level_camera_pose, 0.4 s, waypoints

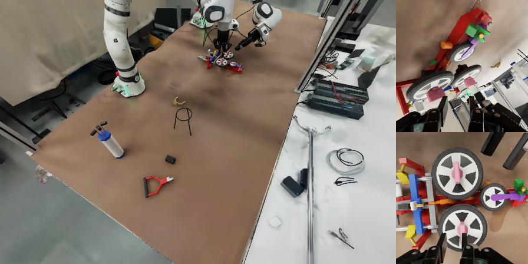R 150 722 1151, 1 100 2, 84 0 -55, 26. L 270 723 1215, -79 45 -41, 15 -50 -85, 33. Camera 852, -1 82 57, 100 2 0
R538681538501600502584500445026 L568681554421545459515450415033

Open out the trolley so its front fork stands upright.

R524684551500600500586500449026 L577687545450565443558476422032
